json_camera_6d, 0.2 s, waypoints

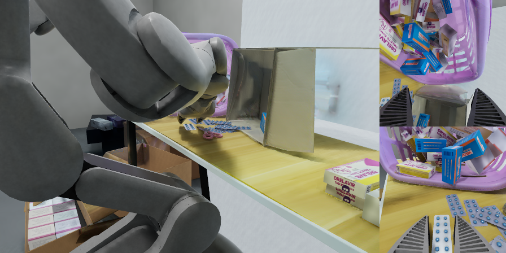R 0 -22 956, -14 30 94, 99 -3 16, 46. L -90 -244 975, 80 27 54, 35 -94 -5, 119. Camera 252, 0 -97 -26
{"right": {"position": [0.000, -0.022, 0.956], "rotation": [-0.074, -0.954, 0.291, 0.987, -0.028, 0.158], "gripper": 0.046}, "left": {"position": [-0.090, -0.244, 0.975], "rotation": [-0.493, -0.224, 0.840, 0.347, -0.937, -0.047], "gripper": 0.119}}

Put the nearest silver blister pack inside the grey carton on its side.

{"right": {"position": [0.000, -0.019, 0.957], "rotation": [-0.078, -0.955, 0.287, 0.987, -0.033, 0.159], "gripper": 0.047}, "left": {"position": [-0.090, -0.244, 0.975], "rotation": [-0.493, -0.224, 0.840, 0.347, -0.937, -0.047], "gripper": 0.119}}
